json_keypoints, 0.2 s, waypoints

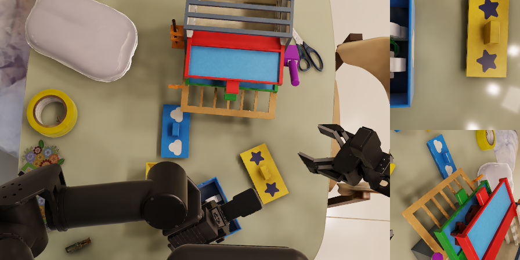R 367 -195 202, 45 68 -57, 83 -56 -1, 68. L 205 -10 82, 16 -28 -95, -88 -48 0, 16. Camera 163 45 1168, 22 1 -97, 5 -100 0
{"right": {"points": [312.8, -276.6, 270.8, 331.0, -170.4, 202.2, 403.7, -219.3, 201.7]}, "left": {"points": [186.4, 22.9, 195.5, 189.3, -19.2, 81.7, 220.9, -1.7, 81.8]}}

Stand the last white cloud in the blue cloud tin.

{"right": {"points": [312.8, -276.1, 270.4, 331.0, -169.4, 202.5, 403.6, -218.6, 201.3]}, "left": {"points": [184.8, 23.5, 187.0, 196.3, -15.3, 73.6, 213.8, -5.5, 73.8]}}
